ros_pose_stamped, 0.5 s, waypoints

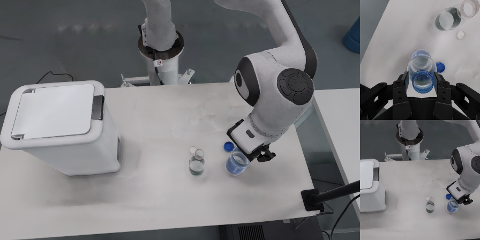R 727 61 213, -1 0 -100, -96 -27 1, 41. Camera 898 -223 881, -44 16 -88, 33 94 1
pose: {position: {x: 0.7271, y: 0.0607, z: 0.2132}, orientation: {x: 0.797, y: -0.605, z: -0.002, w: 0.003}}
gripper: {position: 0.0408}

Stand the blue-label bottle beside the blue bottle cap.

pose: {position: {x: 0.7234, y: 0.0614, z: 0.2163}, orientation: {x: 0.798, y: -0.603, z: -0.003, w: 0.002}}
gripper: {position: 0.0685}
